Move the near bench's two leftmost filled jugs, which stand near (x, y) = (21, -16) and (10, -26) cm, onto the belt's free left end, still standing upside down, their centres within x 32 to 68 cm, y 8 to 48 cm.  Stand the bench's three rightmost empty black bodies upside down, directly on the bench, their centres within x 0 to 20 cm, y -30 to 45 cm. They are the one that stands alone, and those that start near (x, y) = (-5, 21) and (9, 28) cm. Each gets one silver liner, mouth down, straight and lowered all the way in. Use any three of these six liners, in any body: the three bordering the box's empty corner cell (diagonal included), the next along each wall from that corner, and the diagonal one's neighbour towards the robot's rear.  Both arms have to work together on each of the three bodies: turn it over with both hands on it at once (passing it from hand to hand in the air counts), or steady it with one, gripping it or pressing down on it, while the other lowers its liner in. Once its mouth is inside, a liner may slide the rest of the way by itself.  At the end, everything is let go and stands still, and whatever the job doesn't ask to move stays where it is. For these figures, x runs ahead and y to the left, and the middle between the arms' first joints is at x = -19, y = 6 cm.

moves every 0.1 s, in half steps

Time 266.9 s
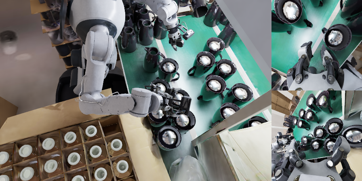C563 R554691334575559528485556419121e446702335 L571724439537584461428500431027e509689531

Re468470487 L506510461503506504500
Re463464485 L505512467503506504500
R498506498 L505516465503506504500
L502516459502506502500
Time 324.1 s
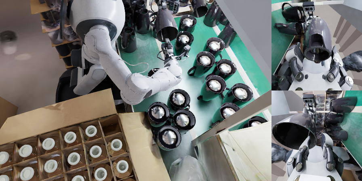C563 R547705445491500600500600500035e500666337 L544690476508499400500400501091e476663579

R490498540
R493500521500500500464
R493500509500500500464e498508498
R496500503500500500477
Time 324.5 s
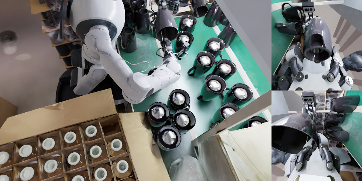C563 R546705449491501600501600499006e502666338 L544690476508499400500400501091e476663579

R500498500500500500494
R500498500500500500494
R498500500500500500494
L500500500500500500514
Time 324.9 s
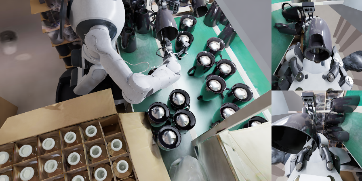C563 R546705449491501600501600499006e501666338 L545690476508499400500400501091e476663579

L500500500500500500513
L500500500500500500511
hold
hold
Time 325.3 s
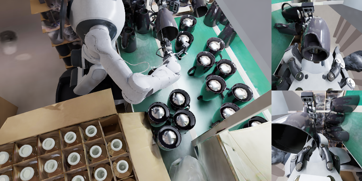C563 R546705449491501600500600499005e501666338 L545690476508499400499400501102e476663580

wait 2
R504504471493496495495 L496502529
R506510443484492490495 L494502555
R514516447474492486495 L483514565512504498500
R511518468467490483495 L468526557523512494500
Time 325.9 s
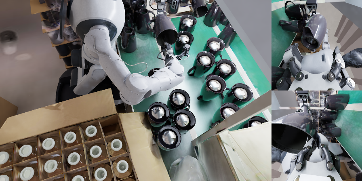C563 R545709441485516598508599485005e499664336 L541692485504504400499400496102e472662581

R506516483467486483495 L461528534531516491500
R506516487467486483495 L460528514533518493500
R504516489467486481495 L456526503533520493500
R504514489467484481495e509484509 L458526502533518491500
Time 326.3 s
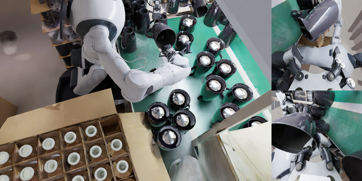C563 R546713438478541588523590463005e500659337 L533699488493528404492404473102e469659583

R503514491467484483495e512484510 L460526502531518491500
R505512493469486482495 L460526502531520493500
R503514491467484483495 L460526502533520493500
R501514492467484483495 L460524502533520491500e502498500
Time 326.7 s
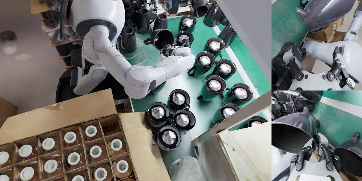C563 R546717435476564573538576447005e503654340 L525706490483550415482414452102e469657583

R501516492467484483495 L460524502533520491500e506500497
R499518492467484483495 L462524500531520493500
R499520492467484483495 L462524500531520493500
R499520492467484483495 L462522502533520491500
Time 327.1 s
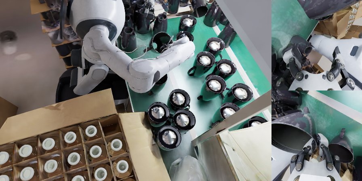C563 R546722433478582554552556436005e507649344 L517711491476570432471428437102e471656582

R501522492467484483495e520482525 L462524502533520491500
R500524490467484483495e521486529 L462524500533520493500
R499528492467484483495 L460524502533520493500
R497532492465484483495 L460524502531522493500
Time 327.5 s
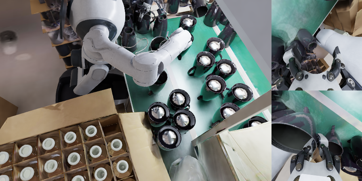C563 R547727430485594530565532431005e511645350 L510717492472585455459447426102e476653579

R499538490465484483495 L460526502531522493500
R499544490465482483495 L460528502533520493500
R499558490469484484495 L458526504533520493500
R499568492472486486495 L458526504533522493500
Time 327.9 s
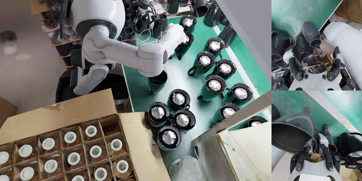C563 R547735428494599510574511434005e515642358 L503722493472593476448465422102e483650576

R495576493483492494495e527532530 L458530504533522493500e556460455
R493576497492496499495e521546517 L456532505533522493500e558454445
R496548499 L475520506521512495500
R498516500 L477522506518512497500
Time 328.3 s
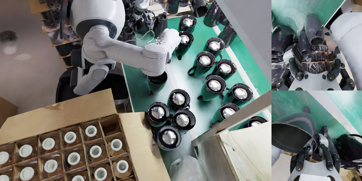C563 R546748427497600501577503436005e519648362 L496728494475597501437484424102e494643566

L475528506521512495500
R504500499 L466530505522514497500e544468443
L480518503512508498500e524464460
L491514507508504499500
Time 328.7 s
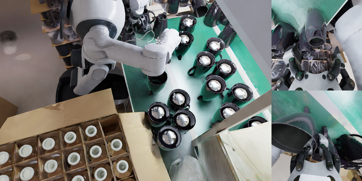C563 R547748427497600501577503436005e519648362 L491733495477596513432494427102e500639558

L493516507506504499500
L489518506506504499500
L488516504506502499500e513486478
L490514503e511482478
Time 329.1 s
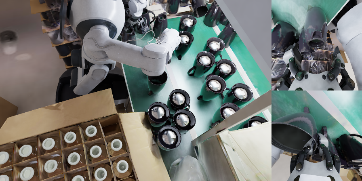C563 R547748427497600501577503436005e519648362 L489736495478596517431496428102e503638555

L495510507504502499500
L495508505504504499500
L494510503
L494510503504502499500
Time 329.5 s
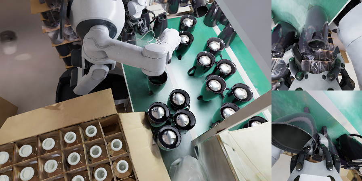C563 R547748427497600501577503436005e519648362 L489738496479596519429498429102e504637552

L494506503e506494487
L498504500e503492491
hold
hold
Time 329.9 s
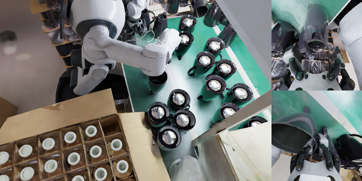C563 R547748427497600501577503436005e519648362 L488738496479596520429499429102e505637551

hold
hold
R500500500500500500525
R500500500500500500525
R500500500500500500520
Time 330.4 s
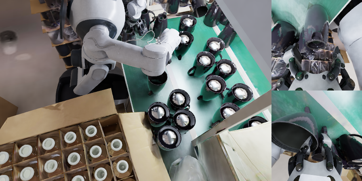C563 R547748427497600501577503436025e519648362 L488738496479596520429499429102e505637551

hold
hold
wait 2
R500496500 L498504502
R500492500 L496508503
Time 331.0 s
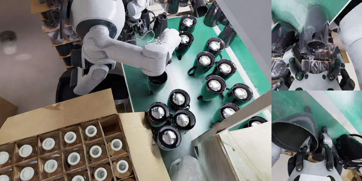C563 R547748427497600501577503436029e519648362 L488739496479596520429499429102e505637551

R500488500 L496510503
R500486500 L494510503
R500486500 L494512503
R500486500 L494512503
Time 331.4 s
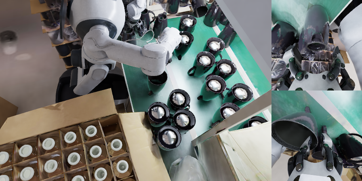C563 R547746427497600501576503436029e519647362 L488741497479596520429499429102e505638550

R498486500 L494512503e503494493
R498486500 L496512503e503492491
R500486500 L497510505
R500486500 L497510505
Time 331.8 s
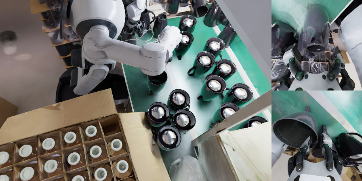C563 R547743427497600501576503436029e518646362 L487743497479596520429499429102e506637549

R498486500 L497510505
R498488500 L496512503
R500488500 L496512503
R500486500 L496512503
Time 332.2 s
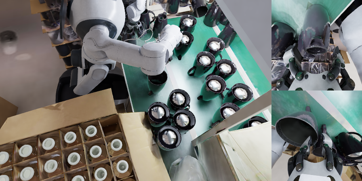C563 R547741427497600501576503435029e518645361 L487745497479596520429499430102e506638549

R498486500 L496512503e503496491
R498486500 L496512503e502494490
R498486498 L497510505
R500486500 L497510505
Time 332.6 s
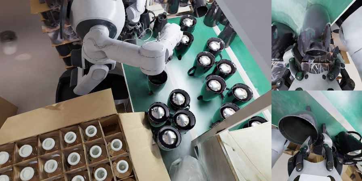C563 R547739427497600501576503435029e517643361 L486747498479596520429499429102e507638548

R500486500 L496510503
R500486500 L496512503
R498486500 L496512503
R498490500 L496510503
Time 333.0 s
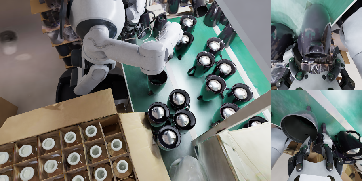C563 R547737427497600501576503436029e517643361 L486749498479596520429499430102e507639547

R498494500 L498504502e501492492
Le501490494
hold
hold
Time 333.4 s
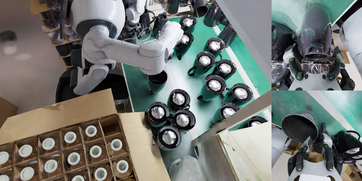C563 R547736427497600501576503436029e517642361 L486749499479596520429499429102e508639547

hold
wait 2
L498500500500500500460
L498500500500500500460
L498500500500500500460
